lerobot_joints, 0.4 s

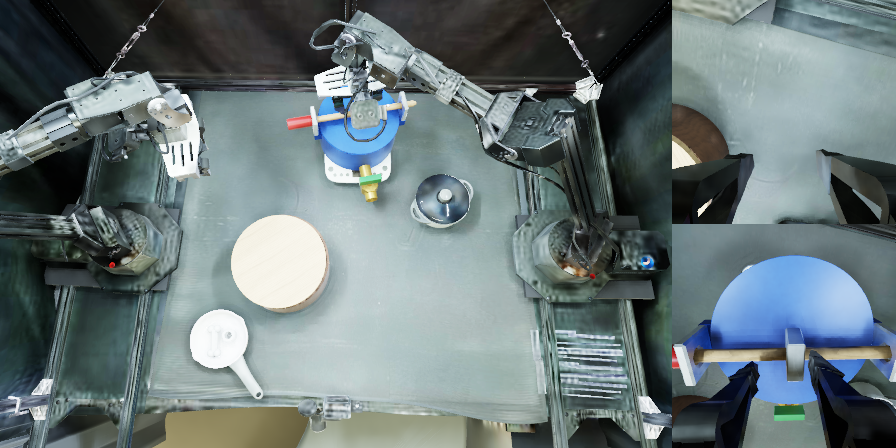R joints -32 37 -46 1 98 -131, 275 -13 162, -2 -3 -100, 20 -98 2, 41. L joints 34 -25 30 0 84 -160, 130 274 194, 0 1 -100, 98 21 0, 42. Camera -211 12 924, 29 1 -96, 2 -100 0
{"right_j1.pos": -31.5, "right_j2.pos": 37.5, "right_j3.pos": -45.8, "right_j4.pos": 0.6, "right_j5.pos": 98.5, "right_j6.pos": -131.5, "right_grip.pos": 65, "left_j1.pos": 34.4, "left_j2.pos": -24.6, "left_j3.pos": 29.9, "left_j4.pos": 0.4, "left_j5.pos": 83.6, "left_j6.pos": -159.5, "left_grip.pos": 67}

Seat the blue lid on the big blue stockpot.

{"right_j1.pos": -32.1, "right_j2.pos": 25.4, "right_j3.pos": -34.2, "right_j4.pos": 1.0, "right_j5.pos": 98.0, "right_j6.pos": -132.1, "right_grip.pos": 67, "left_j1.pos": 34.4, "left_j2.pos": -24.6, "left_j3.pos": 29.9, "left_j4.pos": 0.4, "left_j5.pos": 83.6, "left_j6.pos": -159.5, "left_grip.pos": 69}
